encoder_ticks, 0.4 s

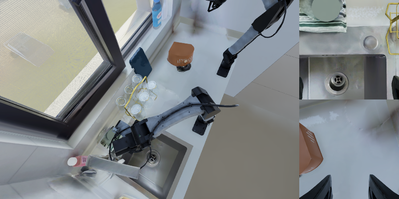R joints -28 78 100 -88 -6 -12, 244 -339 303, 41 -10 -91, -25 -97 -1, 42. L joints 54 111 99 -63 21 50, 302 537 151, 44 -2 -90, 1 -100 2, 98. Camera 124 560 818, 27 -33 -91, -87 -49 -8
1734,2935,3186,1046,1983,1917,42,2657,3310,3175,1330,2287,2617,98

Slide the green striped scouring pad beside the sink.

1734,2935,3186,1046,1983,1917,42,2663,3288,3162,1338,2297,2627,98
